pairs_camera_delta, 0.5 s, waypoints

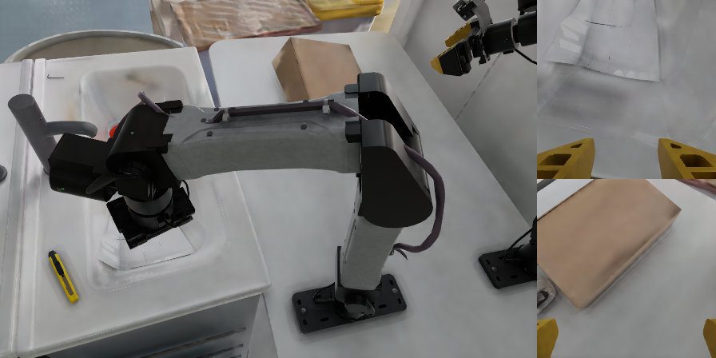R 378 -274 813, -68 2 73, 56 -62 54, 94. L -178 72 597, -21 38 90, 84 -41 37, 40. Camera 670, 9 -59 -80

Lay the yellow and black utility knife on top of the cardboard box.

R: position x=+0 y=+0 z=+0 rotation rx=+0.0 ry=+0.1 rz=+0.0 grip=+1 | L: position x=-142 y=+59 z=-69 rotation rx=+0.1 ry=-3.9 rz=-3.7 grip=-1
